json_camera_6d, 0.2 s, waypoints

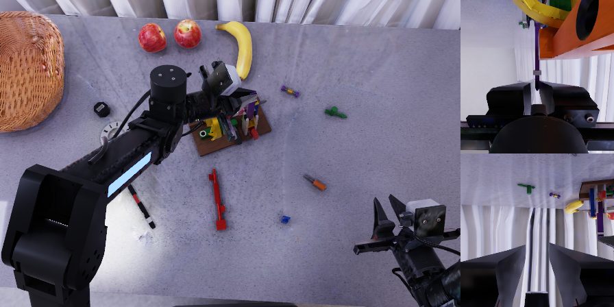R 280 90 578, -12 -71 69, -99 12 -4, 26. L 42 -121 665, 90 -26 36, -37 -89 28, 6. Camera 766, 0 -34 -94
{"right": {"position": [0.280, 0.090, 0.578], "rotation": [0.054, 0.688, 0.723, -0.991, 0.125, -0.045], "gripper": 0.026}, "left": {"position": [0.042, -0.121, 0.665], "rotation": [-0.247, 0.387, 0.888, -0.368, -0.886, 0.283], "gripper": 0.006}}

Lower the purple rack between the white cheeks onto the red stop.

{"right": {"position": [0.280, 0.090, 0.578], "rotation": [0.055, 0.687, 0.724, -0.991, 0.125, -0.044], "gripper": 0.025}, "left": {"position": [0.042, -0.121, 0.670], "rotation": [-0.240, 0.400, 0.885, -0.361, -0.883, 0.302], "gripper": 0.000}}
